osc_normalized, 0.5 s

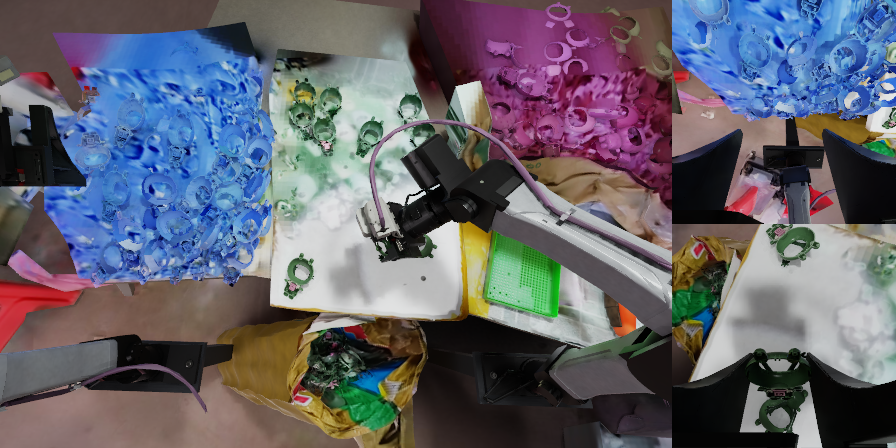R 235 -68 139, -28 69 -67, 93 37 0, 57. L 276 448 311, 44 1 -90, 2 -100 0, 87. Camera 74 11 705, 34 1 -94, 3 -100 0

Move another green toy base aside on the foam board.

[-0.233, -0.291, -0.055, -0.005, 0.022, 0.295, 0.03, 0.000, 0.000, 0.000, 0.000, 0.000, 0.000, -1.00]
